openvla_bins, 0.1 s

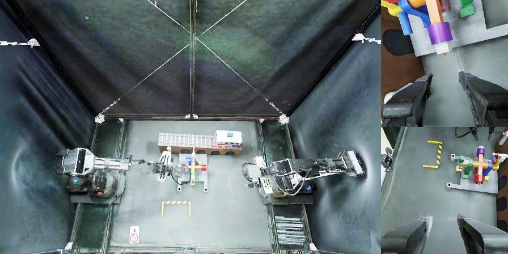R 242 235 936, -59 41 70, -11 -90 43, 33. L -103 207 1149, 35 15 92, -22 97 -7, 34. Camera 1228, 0 -44 -90

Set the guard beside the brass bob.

128 128 128 128 128 128 138 128 128 128 128 128 128 141
